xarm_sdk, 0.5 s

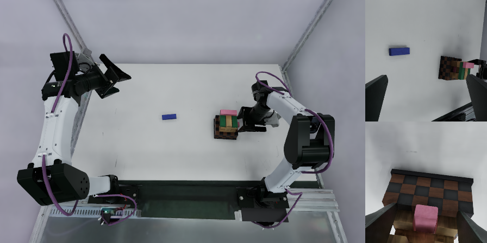R 320 -246 63, 2 6 -100, -100 5 -1, 69. L 366 264 299, 75 -42 -51, 11 -68 72, 92. Camera -103 13 852, 48 2 -88, 2 -100 -1
right.set_servo_cartesian([320.5, -246.4, 62.6, -179.1, 3.5, -92.6])
right.set_gripper_position(641)
left.set_servo_cartesian([366.3, 264.2, 298.8, 125.5, -27.8, 42.3])
left.set_gripper_position(850)

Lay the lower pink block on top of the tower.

right.set_servo_cartesian([319.7, -246.5, 62.6, -179.3, 3.5, -92.6])
right.set_gripper_position(152)
left.set_servo_cartesian([366.3, 264.2, 299.0, 125.4, -27.9, 42.3])
